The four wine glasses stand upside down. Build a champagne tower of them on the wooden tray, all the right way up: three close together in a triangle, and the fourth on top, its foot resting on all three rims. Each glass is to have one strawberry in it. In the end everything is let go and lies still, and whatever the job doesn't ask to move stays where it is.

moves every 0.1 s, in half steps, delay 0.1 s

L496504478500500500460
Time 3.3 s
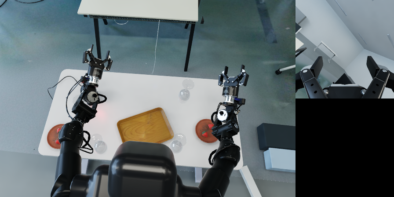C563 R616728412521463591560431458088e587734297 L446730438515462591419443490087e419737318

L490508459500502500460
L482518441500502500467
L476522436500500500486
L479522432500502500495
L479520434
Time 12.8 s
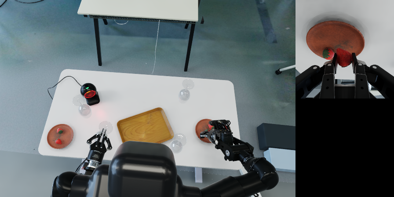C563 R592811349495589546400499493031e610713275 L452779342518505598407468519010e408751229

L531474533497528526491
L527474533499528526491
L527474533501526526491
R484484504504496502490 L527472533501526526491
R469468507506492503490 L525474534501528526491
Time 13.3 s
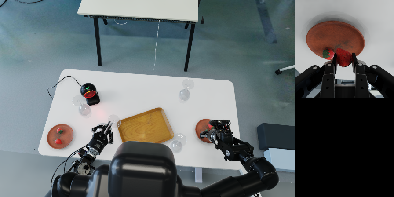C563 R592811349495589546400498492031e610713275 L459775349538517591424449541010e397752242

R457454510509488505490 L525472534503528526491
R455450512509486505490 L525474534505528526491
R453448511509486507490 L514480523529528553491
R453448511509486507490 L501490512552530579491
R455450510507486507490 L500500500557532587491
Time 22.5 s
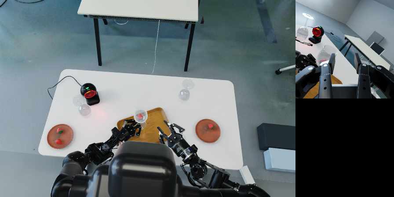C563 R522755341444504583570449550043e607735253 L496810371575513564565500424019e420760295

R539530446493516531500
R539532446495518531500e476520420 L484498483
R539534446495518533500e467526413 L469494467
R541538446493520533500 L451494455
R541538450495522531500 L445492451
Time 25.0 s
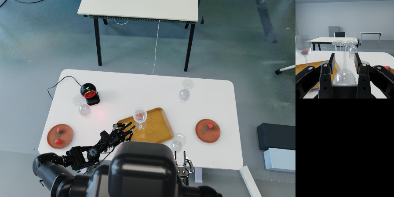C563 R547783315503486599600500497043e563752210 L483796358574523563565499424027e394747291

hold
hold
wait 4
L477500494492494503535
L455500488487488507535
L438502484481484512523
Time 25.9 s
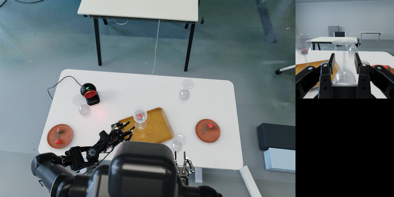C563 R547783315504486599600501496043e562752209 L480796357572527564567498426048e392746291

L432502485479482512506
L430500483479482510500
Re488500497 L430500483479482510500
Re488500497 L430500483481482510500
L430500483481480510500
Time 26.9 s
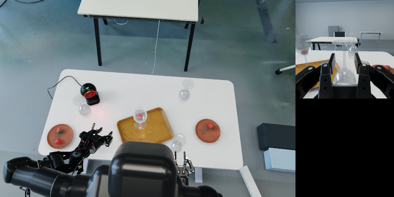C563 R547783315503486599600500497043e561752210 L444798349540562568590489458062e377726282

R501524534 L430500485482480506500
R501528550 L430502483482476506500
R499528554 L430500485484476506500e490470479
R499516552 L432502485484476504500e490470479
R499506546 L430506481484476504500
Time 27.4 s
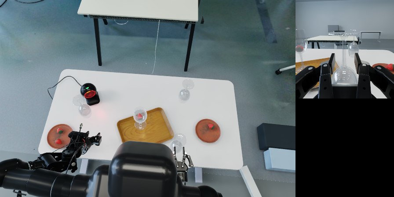C563 R547790324504487599600501496043e561758217 L427799345523573564597487480062e374717278

R500500542 L432504481484476506500
R500498540 L430502485486474505500
R498496524502502500460 L432500487488474503500
R499498508502502500460 L432500487488472503500
R500500502500500500470e511502507 L428502487486472503500
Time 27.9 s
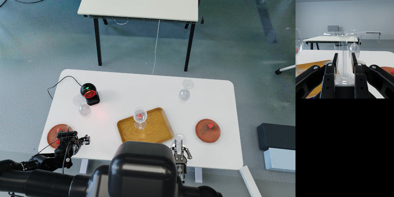C563 R547790332504486599600501496020e561762223 L409800340506582557599489505062e373709276

R500498502500500500490e515502507 L430502487488472501500
R500498502502498500490 L431500489488470501500
R500498502502500500490 L431500489488470501500
L431500489490470501500
L433500491490472501500
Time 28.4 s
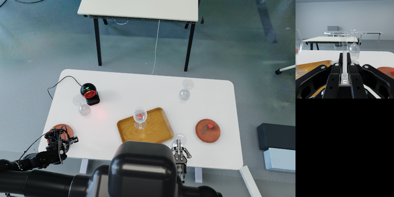C563 R547790332504485599600501496010e562762224 L391801335491589546594492534062e372703274

L459498496494484501500
R500486500 L466502499496486500500
R500476500 L467508495494484499500
R500476498 L466508497496486498500
R500484498 L478506500498492498500
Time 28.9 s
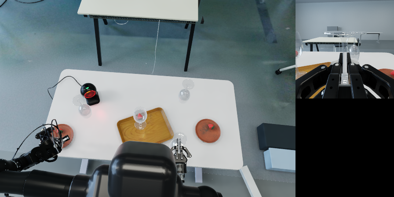C563 R547787332505485599600501495010e563761223 L379803333484591537586495551062e373701274

R502486498 L488510503
R500486498 L494516505498498500500
R500488498 L500518504e501508514
R500488498 L503514506e501504514
R500488498 L504506518
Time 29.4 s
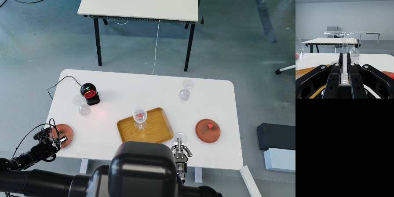C563 R547783332505485599600501495010e563760221 L376806332482592534585496553062e373703275

R500490498 L501510514
R500492498 L500514502
R500494498 L502508502
L502504500
hold
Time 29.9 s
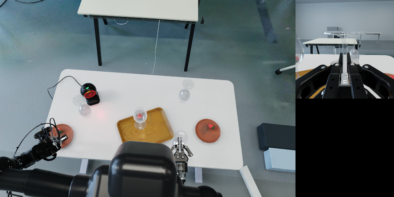C563 R547781332505485599600501495010e564759220 L376808334483592536585495553062e373705277

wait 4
L497522506
L491542515500498498500
L493548515
L495542515
L495536511
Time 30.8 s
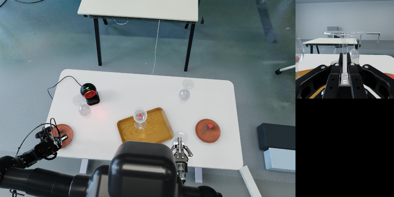C563 R547781332505485599600501495010e564759220 L374815337483592536584495554062e373710279

L495532511
R493492515491492491490 L499520506500500500460
R487486529482484482490 L502508502500500500460e503498514
R485474536484482477490 L502500502500500500470e501490512
R487472535486482477490 L499492510502500500489
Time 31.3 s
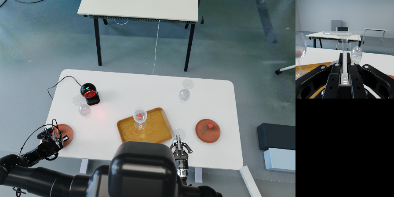C563 R545780337495496600599490505010e570758221 L373821337483592535584495553029e374714281

R487470535486480477490 L499494506502500500492
R487472535485478475490 L498498500500500500492
R488470537489478475490 L502476500500500500492
R488472537489480475490 L504452500
R488472537489478475490 L515438505502506502490
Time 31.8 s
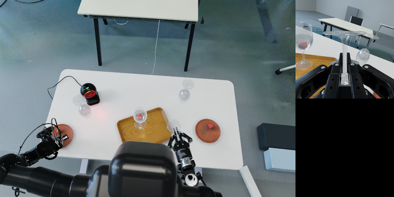C563 R541776344479513597594474523010e581756226 L374818338483592535584495554029e374712281

R486470538491478475490 L525434508504512502490
R488470537493478475490 L544444514506522499490
R488468537494476477490 L552452519506526501490
R490470537495476474490 L560460520506528501490
R490468539495476474490 L562460522506528501490
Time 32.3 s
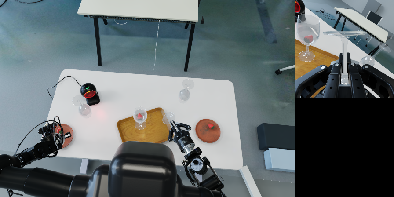C563 R537771353464529589579459545010e592753241 L383804340488591540592494539029e373704278

R494478525517472446490 L560462520506528499490e503480506
R504484516542466415490 L562460520506528499490e503480506
R504498504545462407490e557428545 L563454526508528499490
R507494505545462407490e549430545 L563456524508528497490
R509492507545464409490 L560460520508526495490
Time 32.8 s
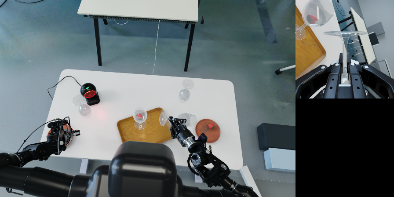C563 R535769356458533585515411543010e604741255 L400794346501588547599493512029e374700279

R507492507543464411490 L562458520508526495490
R505494506527478447490 L539472512506516497490
R505492508524482453490 L542472514506516497490
R502498504530476439490 L554466515506522495490
R503492506531476443490 L558462516507524493490
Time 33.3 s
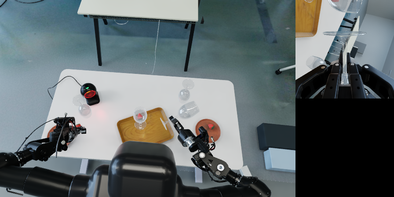C563 R535769356458534584457411515010e608732262 L411787350511586549599490496029e374699279

R500492504529476445490 L554462517505524493490
R502494504530474441490 L558458516505524491490
R500494504530476441490 L560454520507524491490
R503494506532476439490 L560456516505526491490
R498494504532474439490 L564456518505526489490
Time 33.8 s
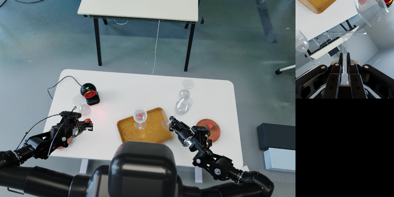C563 R535769355458535584417447480010e610726266 L425778354527583549595484474029e374698280

R500494504530476441490 L558456520507524491490
R500494504530476441490 L560458518505524491490
R500492504530474439490 L562456518505524489490
R500494504530476441490 L562456518505524487490
R501494506530476441490 L560456518505524489490
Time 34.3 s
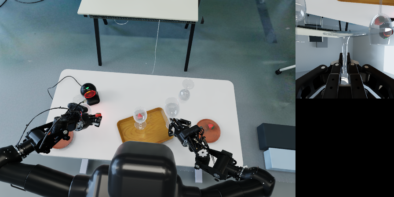C563 R535769355458536583412507453010e610722270 L441767358545578544585478453029e375700284

R500496504530474439490 L562456518505524489490
R500492504530474441490 L562456518505524487490
R495490515514482460490 L562456516505524487490
R488486525500488480490 L562456516505524487490
R485478534496488484490 L562456516503524488490
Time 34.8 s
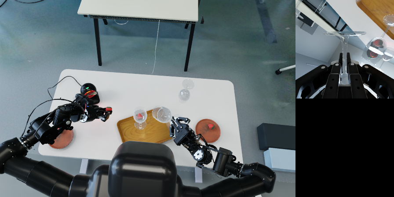C563 R535769357458541581438553441010e609717274 L458756363562571534569471433029e378703293

R485480536494488482490 L562456518503524488490
R486478538494486482490 L564454518503524488490
R484476538496486484490 L564456516503524486490e531494545
R486476540496488482490e480462544 L564454516503524486490e533490545
R481480536492488483490e476458547 L562452518503524488490
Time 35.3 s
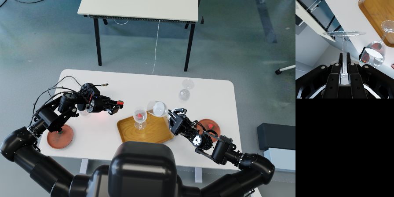C563 R532767363456553573453556432010e607712281 L471747367574563522552466422029e384704302

R480474538494486482490 L564454514501524488490
R479478536494488482490 L557462510499518490490
R481484532492490483490 L549466509499514492490
R481484528493492487490 L541472506500510496490
R484484524495494490490 L533478505500508496490e526478520
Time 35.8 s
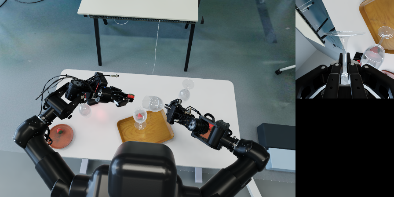C563 R529765370459566563468555423010e601704291 L485738371582556510536462415029e393704312

R489490515497496494490e482472520 L520486502500506498490e515476511
R488478519499496494490e480466518 L525476506
R485458530499496494490 L541464506
R486466523 L530476501
R493484511 L512488499
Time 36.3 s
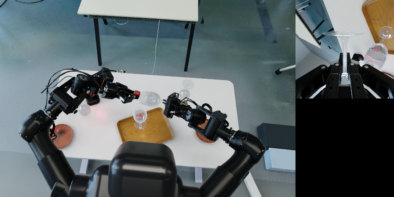C563 R526760375461570559474554420010e596699296 L492732372583555507533462414029e398700316

R496498502
hold
hold
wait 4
L508506501
L512512501
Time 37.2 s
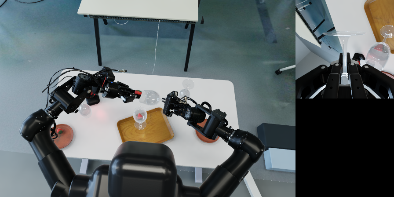C563 R526760376461570560475554420010e595698297 L493732372583555507533462414029e399700316

L514514501
L508510499
L508508499
L510510501e506490503
L514512501e508490503
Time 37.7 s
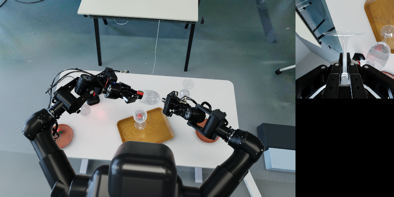C563 R526759376461570560475554420010e595698297 L495734372583555507533462414029e400701317

L510506503
L506500501502502498516
L502502502502502498516
L500502500500500500512
hold
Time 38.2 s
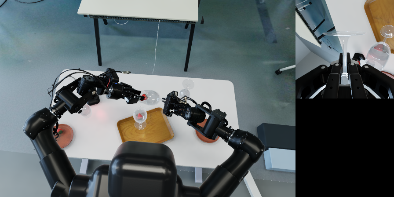C563 R526759376461570560475554420010e595698297 L497735372584555507532462413042e402700318

hold
hold
hold
hold
hold
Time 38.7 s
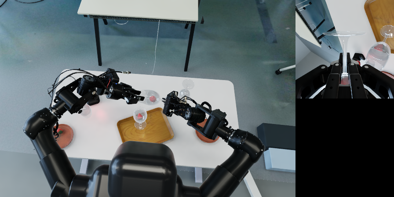C563 R526759376461570560475554420010e595698297 L497735372583555506532462413044e402700318

hold
hold
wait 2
L486490499
L472480497
R498518496501506514490 L459484492501492492500
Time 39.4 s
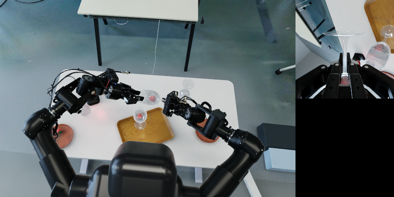C563 R526759376461570560475554420010e596700296 L494734372583555506532461413044e399700316

R495538490503512526490 L455492488501484486500
R498562480499514532490 L454514486498476482500
R496564480499514534490 L460522486498474480500
R498568480497514534490 L464530481496476480500
R496568478498514536490 L464528483498476480500
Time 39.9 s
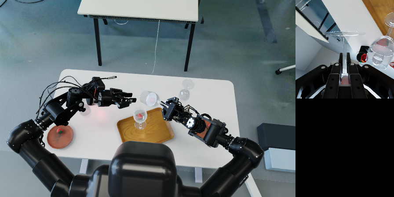C563 R523768374451556566454548425010e599710293 L486734369589542521539457419044e388702306

R496572480500514536490 L466528483500476480500
R496576478502512536490 L468530483498476480500
R496578478499512534490 L479522488457472472500
R494580477499514534490 L489516493418468462500
R490572479500514536490 L498504498409468459500
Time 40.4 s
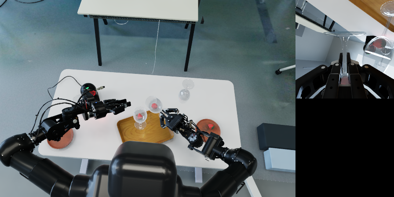C563 R522783371444536574432531433010e599728288 L480740365589527536544432442044e380706297

R486572477498512536490e469568487 L500504498409468457500
R486566479495512535490e463566488 L500502498409470457500
R482562480495512535490 L500502498409470457500
R476562482497510530490 L498500500409468459500
R472568483497506526490 L498502502409468459500
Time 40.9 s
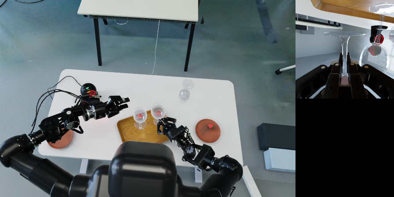C563 R519800367444517581418505442010e589746284 L480742362588524542508407537044e380707296

R471560491497504514490 L482512506446476465500
R471554495e446548481 L467524511483482474500
R478534496e462536480 L451540513491478475500
R489530493 L445544513491476473500
R493522495 L443546512491478473500
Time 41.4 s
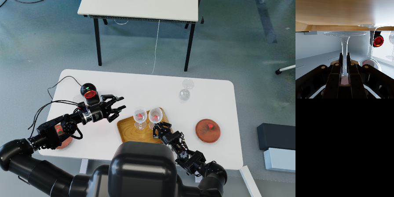C563 R514810367444515582417500444010e579756280 L475745363585511551476421557044e378710293

R494516497 L441546514491478473500
R496510496 L443546512493478473500
R498504498 L443546510493476473500
R498500498500498502518e495508488 L442548508491476471500
R498500498500500502518e495510486 L442546506491476471500
